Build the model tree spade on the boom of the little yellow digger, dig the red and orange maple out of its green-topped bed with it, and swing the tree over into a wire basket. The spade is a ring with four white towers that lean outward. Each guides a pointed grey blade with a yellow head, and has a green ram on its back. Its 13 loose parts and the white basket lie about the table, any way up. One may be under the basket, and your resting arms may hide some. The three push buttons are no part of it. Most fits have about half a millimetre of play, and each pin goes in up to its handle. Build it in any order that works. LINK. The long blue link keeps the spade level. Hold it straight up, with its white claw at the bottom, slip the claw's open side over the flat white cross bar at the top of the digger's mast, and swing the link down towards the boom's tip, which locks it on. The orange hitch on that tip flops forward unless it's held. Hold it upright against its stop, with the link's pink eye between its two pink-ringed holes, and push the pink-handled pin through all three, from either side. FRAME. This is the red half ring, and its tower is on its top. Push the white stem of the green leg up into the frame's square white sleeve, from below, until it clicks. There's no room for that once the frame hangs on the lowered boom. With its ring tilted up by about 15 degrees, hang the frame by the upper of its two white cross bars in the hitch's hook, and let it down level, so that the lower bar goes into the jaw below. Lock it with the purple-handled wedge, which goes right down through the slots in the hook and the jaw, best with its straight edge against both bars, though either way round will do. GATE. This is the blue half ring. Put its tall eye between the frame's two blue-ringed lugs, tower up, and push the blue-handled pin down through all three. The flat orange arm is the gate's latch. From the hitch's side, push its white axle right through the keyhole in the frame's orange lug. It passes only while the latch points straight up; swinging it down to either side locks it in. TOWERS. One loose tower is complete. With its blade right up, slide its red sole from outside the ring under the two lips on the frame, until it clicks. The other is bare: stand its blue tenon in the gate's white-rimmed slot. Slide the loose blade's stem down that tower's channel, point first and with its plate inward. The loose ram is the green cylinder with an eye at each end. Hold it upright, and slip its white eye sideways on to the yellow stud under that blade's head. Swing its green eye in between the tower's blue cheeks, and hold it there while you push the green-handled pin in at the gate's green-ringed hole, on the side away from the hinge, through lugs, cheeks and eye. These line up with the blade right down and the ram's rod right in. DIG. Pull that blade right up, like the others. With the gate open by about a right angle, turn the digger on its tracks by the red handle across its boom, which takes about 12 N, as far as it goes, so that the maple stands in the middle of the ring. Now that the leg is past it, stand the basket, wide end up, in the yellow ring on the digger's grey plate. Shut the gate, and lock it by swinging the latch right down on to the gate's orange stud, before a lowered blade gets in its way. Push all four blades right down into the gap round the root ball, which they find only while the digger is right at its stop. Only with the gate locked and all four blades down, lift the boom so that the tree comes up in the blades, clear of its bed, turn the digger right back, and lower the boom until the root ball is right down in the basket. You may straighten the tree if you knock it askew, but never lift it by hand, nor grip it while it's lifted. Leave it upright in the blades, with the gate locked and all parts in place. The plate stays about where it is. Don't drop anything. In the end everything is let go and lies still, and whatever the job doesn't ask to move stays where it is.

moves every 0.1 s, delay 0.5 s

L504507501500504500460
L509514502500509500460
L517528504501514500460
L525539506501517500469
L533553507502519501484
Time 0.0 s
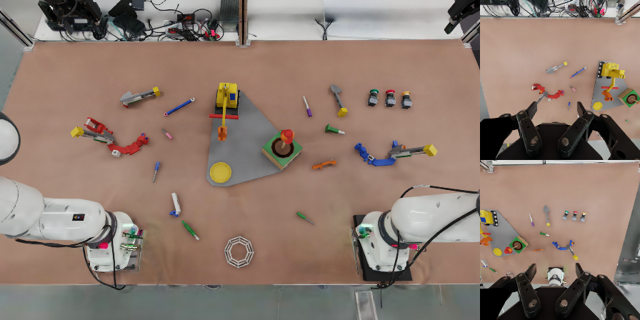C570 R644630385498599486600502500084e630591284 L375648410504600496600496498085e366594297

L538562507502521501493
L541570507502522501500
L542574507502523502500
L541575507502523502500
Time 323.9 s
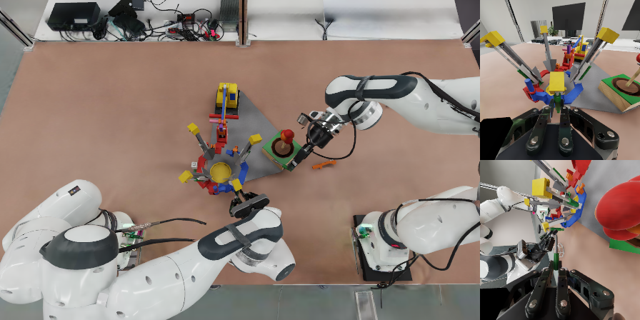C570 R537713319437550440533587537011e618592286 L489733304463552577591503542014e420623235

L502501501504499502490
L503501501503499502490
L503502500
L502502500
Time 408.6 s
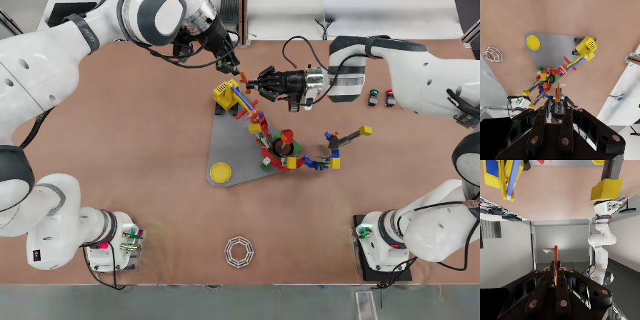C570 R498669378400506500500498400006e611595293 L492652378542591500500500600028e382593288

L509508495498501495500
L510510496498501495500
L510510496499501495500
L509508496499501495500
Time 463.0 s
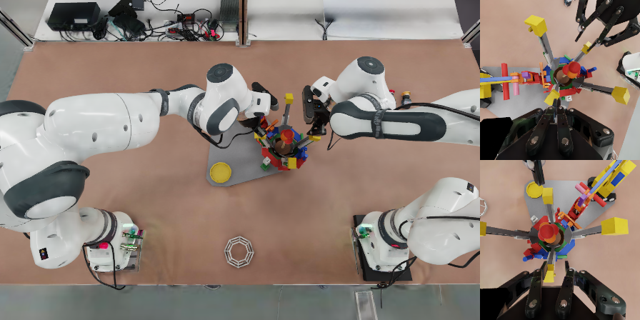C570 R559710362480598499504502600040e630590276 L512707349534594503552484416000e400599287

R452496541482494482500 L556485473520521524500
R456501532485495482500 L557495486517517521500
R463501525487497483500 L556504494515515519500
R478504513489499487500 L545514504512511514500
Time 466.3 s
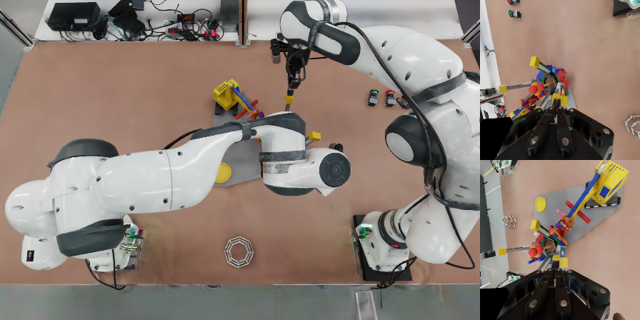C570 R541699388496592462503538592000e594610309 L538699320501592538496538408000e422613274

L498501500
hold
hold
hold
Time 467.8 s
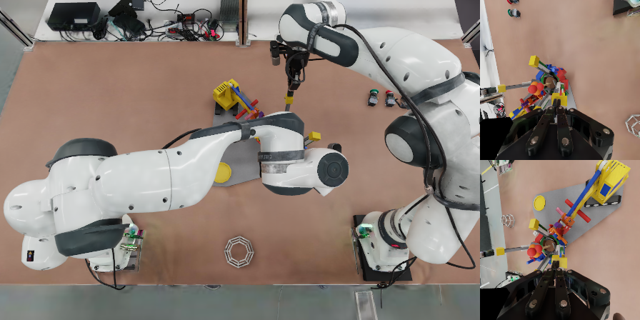C570 R541701388497593462503538592000e594610309 L537700320501592538496538408000e422613275

R500513493 L503519508
R500513492 L504520508
R499513492 L504520509
R499513491 L504520509
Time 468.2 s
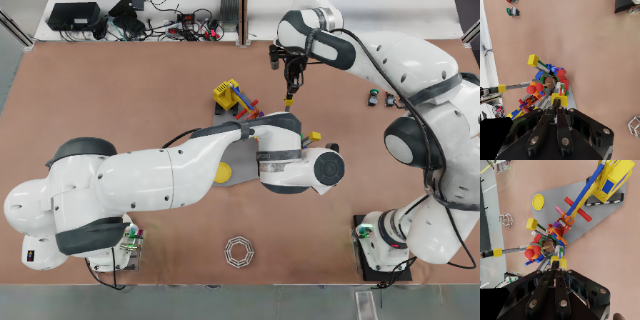C570 R541704387497593462504538593000e593610309 L537702321502592538496538408000e422613275

R499513491 L504520509
R499513491 L504520509
R499512491 L504520509
R498512490 L504520509
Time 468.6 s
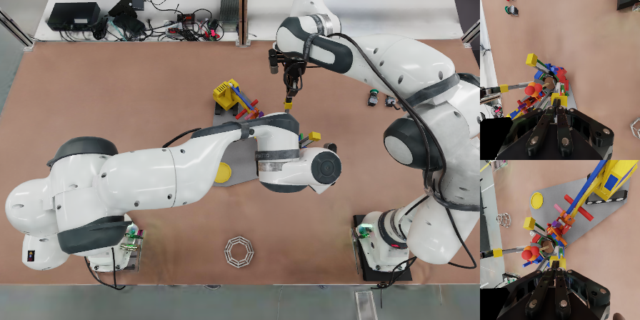C570 R541708386497593463504537593000e593610308 L537706323502593538496538408000e422613276

R498512490 L504520509
R498512490 L504520509
R498512490 L504520509
R497512489498500501500 L503520509
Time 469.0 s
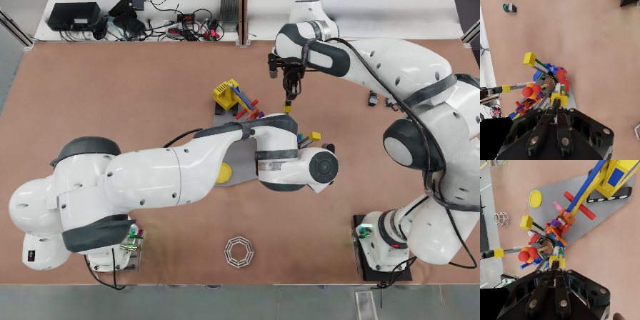C570 R541712385498593463504537593000e592610308 L537709324502593538496538408000e423614276

R497512489 L502520509
R497513489 L502520509
R497513489497500501500 L501520509
R497513490 L502517508
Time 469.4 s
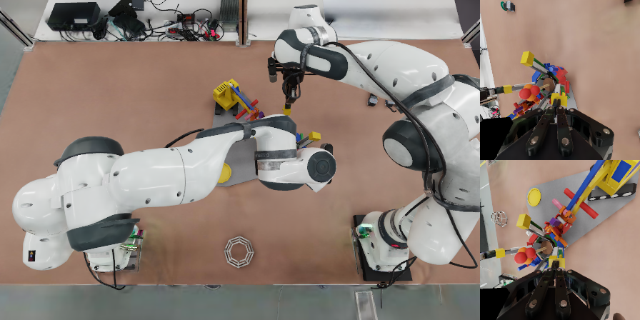C570 R541715383498593463504537593000e592610308 L537713326502593538496538408000e424615277

R497515488497500501500 L502516508500499502500
R497518487496500500500 L500518508
R497519486496500500500 L499520509
R497522485496500500500 L499522510500499503500
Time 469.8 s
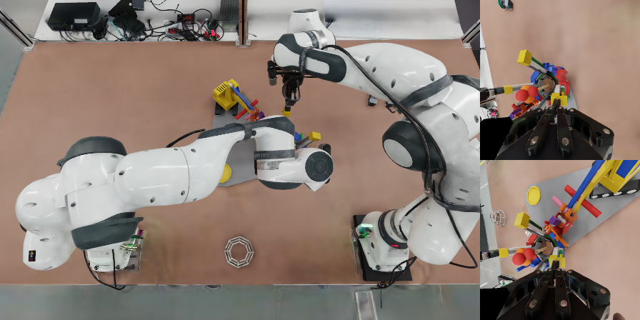C570 R541717382499593463504537593000e592610307 L537716327502593538495538408000e425616277

R497524484496499500500 L499525511501499503500
R497525484496499500500 L499525511501499503500
R497525484496499500500 L499525511501499503500
R497525484496500499500 L499525511501498503500
R497524484496500499500 L499525511500498503500
R497524484495500499500 L499525511500498503500
R497524484495500499500 L498525511500498503500
R497524484495500499500 L499525511500498503500
R497524484495500499500 L498525511500498503500
R497524483495500499500 L498525511500498503500
R498517487496500499500 L499517507
R498510491497500499500 L499510504500499502500
R499499497 L499499500
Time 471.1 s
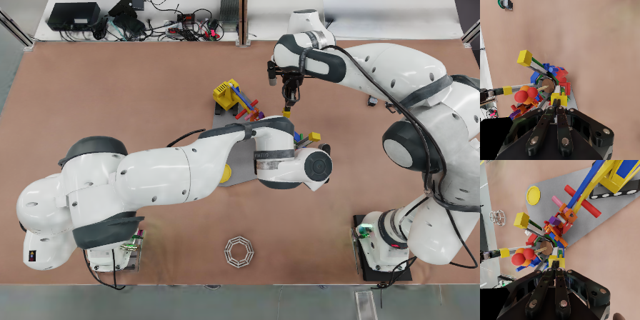C570 R541717382498593463503537593000e592610307 L537717327502593538495538408000e425616277

R500489502499500500500 L498488495500499501500
R500479504497500502500 L496479488499500502500
R501470506495500503500 L494472480498502502500
R502462499489500509527 L487474467497504505540
R502458493483499514527 L480479457495506507540
R501456475475499521526 L471492444494508509540
R500455461470499526514 L464502436493509510540
R498455444466499530500 L459512430492510511540
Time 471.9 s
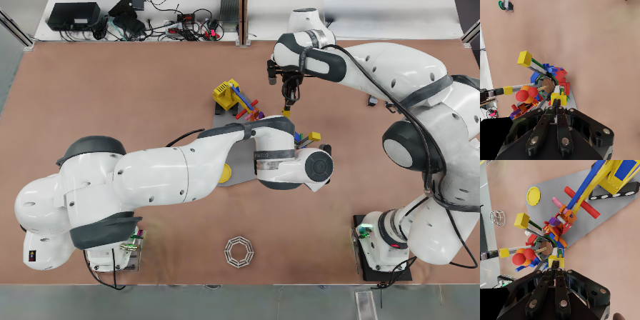C570 R541715383498593463503537593000e592610308 L537713325503593537495537407000e424615277

R497454433464499532500 L455517427491510511540
R497454423463499533500 L454521426490510511533
R497455416463499534500 L453523426489509510520
R497456413464499534500 L453525427489508510508
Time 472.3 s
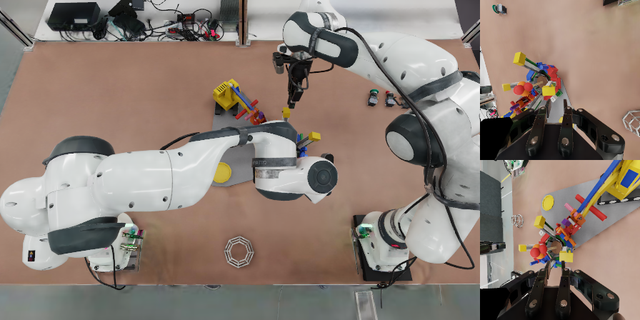C570 R543704378486583446496554584027e596610311 L532708311500594534488533406040e419610274

R497457411464500533500 L453526428489508510500
R497460416465501532500 L455528429489508510500
R497462420467501530500 L456530429488508510500
R496468434471502527500 L460532434488508509500
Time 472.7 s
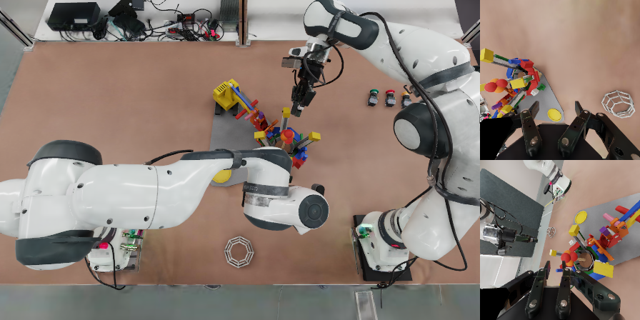C570 R543695362469556423478574563027e601610314 L522713292495595530478528407081e414606271

R495472446474502524500 L464533439489508508500
R495476462480503519500 L470533451489507508500
R495480475484503515500e505503507 L476532460490506507500
R496484489489503511500 L485528472490505506500
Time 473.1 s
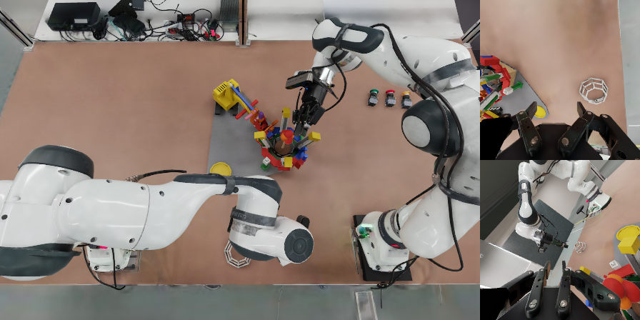C570 R542686334461510409449581530027e603608314 L506723268487596523466517408085e410604267

R497485499492503508500 L492525479491504505500
R498486505495504506500 L498518486493502504500
R498487506496504505500 L502512490494501503500
R497487505496503504500 L504508491494500502500
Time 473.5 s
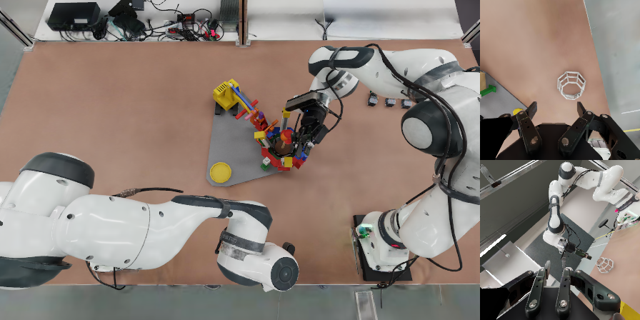C570 R541683319462486409436576515027e603609314 L496731254482596519459510409085e410603264

R497487504496503504500 L505505492494500502500
R498490503497502503500 L505505492494500502500
R499494502498502502500 L505504492495500502500
R500497501 L506504494496499501500
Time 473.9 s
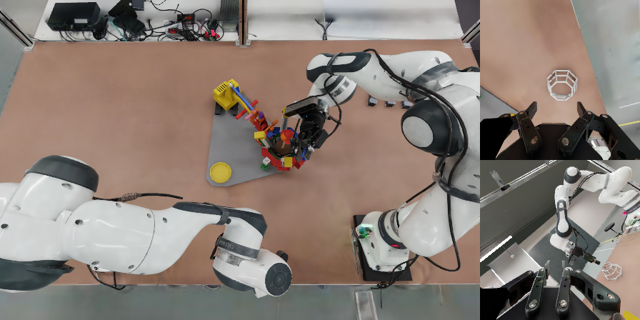C570 R541682317462480410433574512027e603609315 L491737249479596517455505411085e411604263

L506504497
L506503500
L504502501
hold
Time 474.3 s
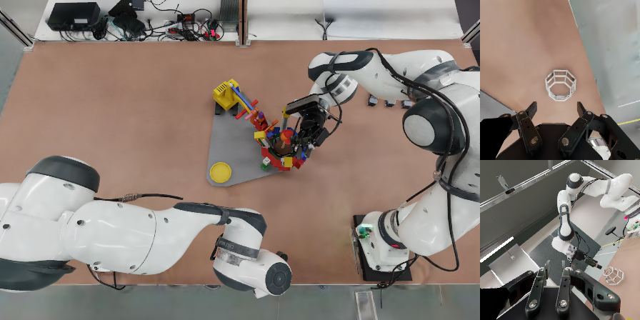C570 R540679318461476411431571511027e604609315 L491737248478596514454503411085e411605263

hold
L498498499
L498498499
L498498499
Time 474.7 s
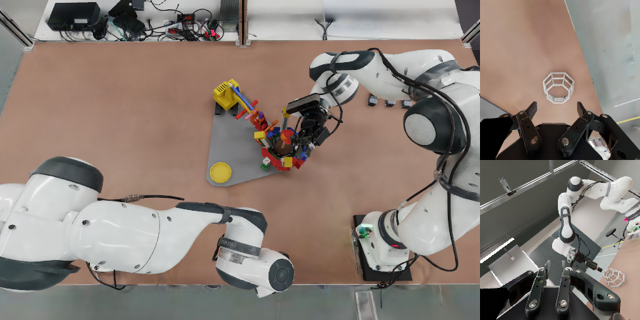C570 R540679318460475412431571511027e605609316 L492738247477597512455500411085e413606263

L498498500
L498498501
L498498501
L498498501
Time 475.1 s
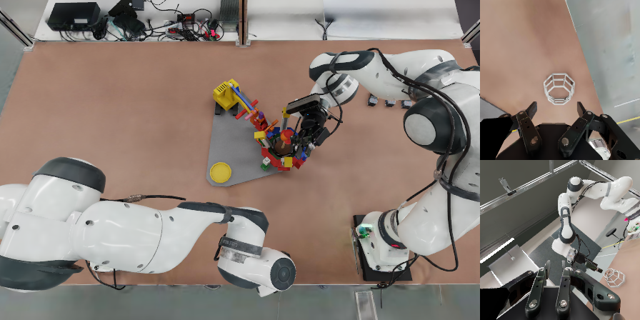C570 R540679318461475412431571511027e605609316 L493739247477597512455500411085e413606263

L498498501
L498498500
L498498500
L498498500
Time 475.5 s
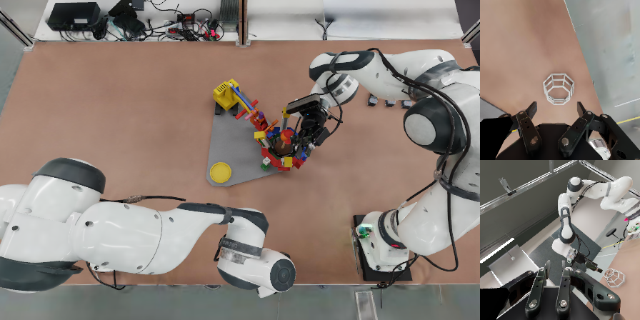C570 R540679318461475412431571511027e605609316 L493738247477597512455500411085e413606263

L498498500
L498498500
L498499500
L498500500
L498501500
L498501500
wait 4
